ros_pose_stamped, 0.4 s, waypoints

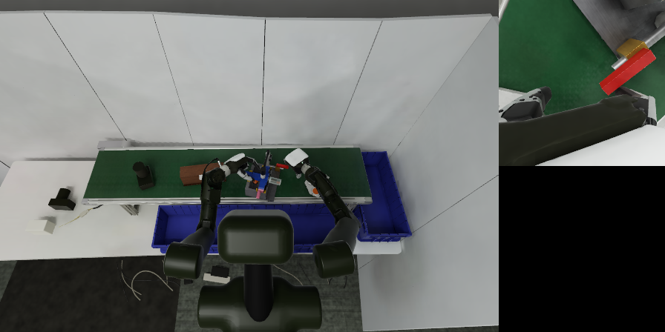R 524 -186 53, 8 1 -100, 82 56 7, 76, tips -8 101 176, -8 195 179, -15 118 112, -34 121 109, -54 124 107. L 460 6 140, -34 -76 -56, 93 -37 -6, 57, tips 6 115 171, 9 192 173, 20 125 109, 38 127 108, 58 129 106. Camera -161 9 1270, 51 2 -86, -1 -100 -2
right_pose: {position: {x: 0.5238, y: -0.1860, z: 0.0528}, orientation: {x: 0.468, y: 0.883, z: 0.024, w: 0.031}}
right_gripper: {position: 0.0757}
right_thumb: {thumb_x: -0.0084, thumb_y: 0.1010, thumb_z: 0.1762}
right_index: {index_x: -0.0081, index_y: 0.1945, index_z: 0.1792}
right_middle: {middle_x: -0.0149, middle_y: 0.1184, middle_z: 0.1115}
right_ring: {ring_x: -0.0342, ring_y: 0.1208, ring_z: 0.1091}
right_little: {little_x: -0.0540, little_y: 0.1237, little_z: 0.1073}
left_pose: {position: {x: 0.4596, y: 0.0055, z: 0.1400}, orientation: {x: 0.724, y: 0.506, z: -0.402, w: 0.242}}
left_gripper: {position: 0.0573}
left_thumb: {thumb_x: 0.0062, thumb_y: 0.1154, thumb_z: 0.1714}
left_index: {index_x: 0.0090, index_y: 0.1922, index_z: 0.1729}
left_middle: {middle_x: 0.0195, middle_y: 0.1249, middle_z: 0.1086}
left_ring: {ring_x: 0.0382, ring_y: 0.1266, ring_z: 0.1084}
left_little: {little_x: 0.0577, little_y: 0.1291, little_z: 0.1057}

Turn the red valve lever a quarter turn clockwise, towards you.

right_pose: {position: {x: 0.4877, y: -0.1669, z: 0.0548}, orientation: {x: 0.468, y: 0.883, z: 0.027, w: 0.027}}
right_gripper: {position: 0.0726}
right_thumb: {thumb_x: -0.0084, thumb_y: 0.1008, thumb_z: 0.1762}
right_index: {index_x: -0.0081, index_y: 0.1947, index_z: 0.1792}
left_pose: {position: {x: 0.4560, y: 0.0171, z: 0.1479}, orientation: {x: 0.767, y: 0.463, z: -0.402, w: 0.186}}
left_gripper: {position: 0.0800}
left_thumb: {thumb_x: 0.0065, thumb_y: 0.1096, thumb_z: 0.1723}
left_index: {index_x: 0.0093, index_y: 0.1990, index_z: 0.1726}
